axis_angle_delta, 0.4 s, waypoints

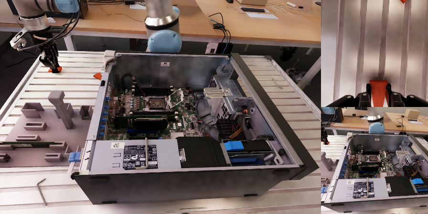R 102 -454 17, 0 1 -100, 100 6 0, 27. Camera 767 -94 484, -68 10 -73, 7 99 7

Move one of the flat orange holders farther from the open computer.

position: -0.3 -0.4 -0.2; rotation: 0.02 0.02 -1.00 3.6; gripper: 0.0
